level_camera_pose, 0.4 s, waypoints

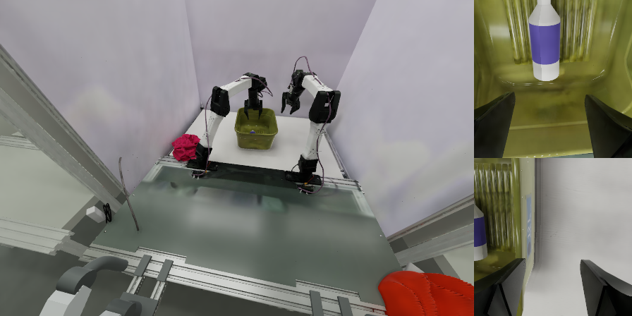R 342 460 951, -11 86 49, 99 15 -5, 54. L 116 497 938, 12 96 25, 99 -9 -11, 69. Camera 687, 0 69 73, 100 -1 0
R585615488489586549599515495054 L529624485512596525599491489069

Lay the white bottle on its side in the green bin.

R585615488489586549599515495055 L528621484512595528599490490070
